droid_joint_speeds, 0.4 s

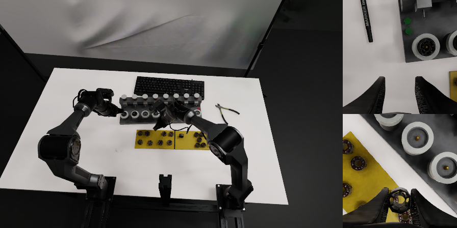R joints 45 116 -84 3 44 -8, 329 36 108, 21 28 -93, 76 -65 -2, 25. L joints 0 92 -61 -2 50 3, 339 301 139, 25 -1 -97, -4 -100 0, 33. Camera -131 -20 983, 50 1 -86, 6 -100 2

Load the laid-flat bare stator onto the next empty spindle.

[0.06, 0.40, -0.71, -0.05, 0.28, 0.12, 0.88, 0.00, 0.00, 0.00, 0.00, 0.00, 0.00, 0.67]
